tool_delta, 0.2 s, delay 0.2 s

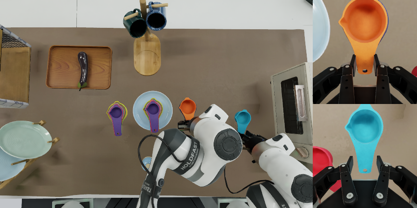R 387 730 -48, 4 93 35, 99 0 -12, 54. L 149 701 1, -3 99 15, 100 2 8, 34. Camera 753, 0 99 11, 100 0 0

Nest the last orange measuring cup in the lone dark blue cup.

R501501500500500500499 L498499501498499501466
